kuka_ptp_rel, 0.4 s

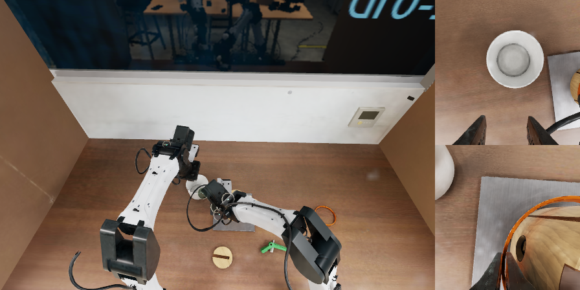R joints 47 117 80 -30 19 40, 362 56 68, 50 5 -86, 4 -100 -3, 3. L joints -10 101 97 -65 -1 0, 403 186 216, 35 -5 -94, -16 -99 0, 30. Camera -45 70 889, 66 1 -75, 3 -100 1

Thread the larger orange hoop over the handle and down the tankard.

R: PTP_REL {A1 0.30, A2 0.05, A3 0.20, A4 -0.20, A5 0.12, A6 0.12}
R: GRIP(0.0)
L: GRIP(30.3)
